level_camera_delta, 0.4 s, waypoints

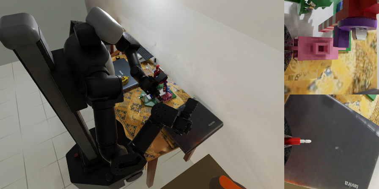R 230 808 477, 27 87 42, 85 0 -53, 11. L 135 908 776, 44 87 25, 50 -1 -86, 6. Camera 959, 0 74 67, 100 0 0

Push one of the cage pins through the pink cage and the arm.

R500500500500500500489 L493507510502500501494
